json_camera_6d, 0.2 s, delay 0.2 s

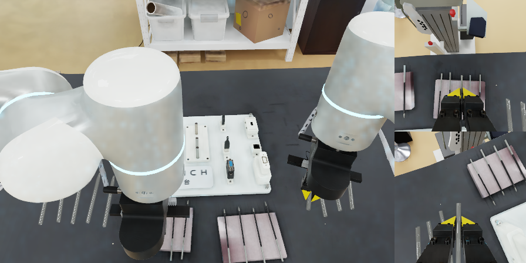R 245 134 599, -1 74 68, -94 -25 25, 8. L -80 195 538, 0 70 71, -100 -2 2, 2. Camera 592, -1 -66 -75
{"right": {"position": [0.245, 0.134, 0.599], "rotation": [-0.354, 0.631, -0.690, -0.935, -0.246, 0.254], "gripper": 0.008}, "left": {"position": [-0.080, 0.195, 0.538], "rotation": [-0.029, 0.714, -0.699, -1.000, -0.019, 0.022], "gripper": 0.002}}

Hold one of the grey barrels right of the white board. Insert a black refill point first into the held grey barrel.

{"right": {"position": [0.215, 0.114, 0.579], "rotation": [-0.889, 0.112, -0.445, -0.398, -0.670, 0.627], "gripper": 0.000}, "left": {"position": [-0.058, 0.107, 0.499], "rotation": [0.502, 0.446, -0.741, -0.855, 0.383, -0.349], "gripper": 0.000}}
